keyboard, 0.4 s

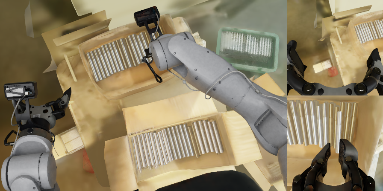R 42 1081 337, -14 93 33, 94 1 35, 16. L -258 925 169, -7 56 82, 99 -2 10, 121. Camera 1170, 0 99 17, 100 0 0

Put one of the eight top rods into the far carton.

R> d19 r29 s94 k3 e2 j7 x1
